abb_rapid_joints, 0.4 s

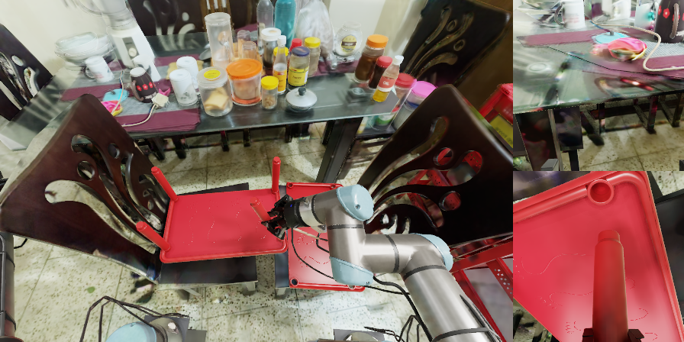R joints 93 -114 130 -122 -53 -67, 345 -15 272, 18 62 -76, -97 25 -3, 27. L joints 139 -100 113 -150 -130 -148, 374 703 436, 85 1 -52, 0 -100 -2, 87. Camera 61 -20 909, 60 6 -80, 6 -100 -3
T_ROB_R: MoveAbsJ [92.9,-113.6,129.5,-121.8,-52.6,-67.3], vmax, fine, tool0;
T_ROB_R: g_MoveTo 27.4;
T_ROB_L: MoveAbsJ [139.4,-99.9,112.5,-150.1,-130.3,-148.1], vmax, fine, tool0;
T_ROB_L: g_MoveTo 87.2;

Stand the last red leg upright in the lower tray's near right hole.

T_ROB_R: MoveAbsJ [66.8,-124.6,141.6,-98.9,-30.1,-99.7], vmax, fine, tool0;
T_ROB_R: g_MoveTo 0.0;
